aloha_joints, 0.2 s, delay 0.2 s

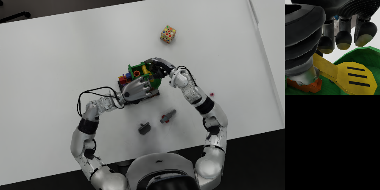R joints -51 -41 35 2 15 35 26, 385 -16 188, -12 82 -55, -99 -15 0, 21, tips -7 -81 131, -9 -116 132, 2 -77 89, 16 -82 84, 33 -86 75. L joints -49 42 -34 8 28 -42 -1, 299 -25 218, 12 -66 -74, 12 -73 67, 21, tips -5 79 133, -6 113 132, 3 80 84, 18 83 80, 32 84 73. Camera 136 38 864, 24 -4 -97, -17 -99 0
[-0.853, 0.727, -0.586, 0.138, 0.487, -0.735, -0.019, 0.24, -0.005, 0.079, 0.133, -0.006, 0.113, 0.132, 0.003, 0.080, 0.084, 0.018, 0.083, 0.080, 0.032, 0.084, 0.073, -0.886, -0.710, 0.610, 0.039, 0.259, 0.609, 0.450, 0.24, -0.007, -0.081, 0.131, -0.009, -0.116, 0.132, 0.002, -0.077, 0.089, 0.016, -0.082, 0.084, 0.033, -0.086, 0.075]

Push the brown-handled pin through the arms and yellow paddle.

[-0.969, 0.737, -0.639, 0.199, 0.411, -0.759, -0.167, 0.06, -0.005, 0.078, 0.133, -0.006, 0.113, 0.132, 0.003, 0.080, 0.084, 0.018, 0.083, 0.080, 0.032, 0.084, 0.073, -0.886, -0.710, 0.610, 0.039, 0.259, 0.609, 0.450, 0.05, -0.008, -0.081, 0.132, -0.009, -0.116, 0.132, 0.002, -0.077, 0.089, 0.016, -0.082, 0.084, 0.033, -0.086, 0.075]
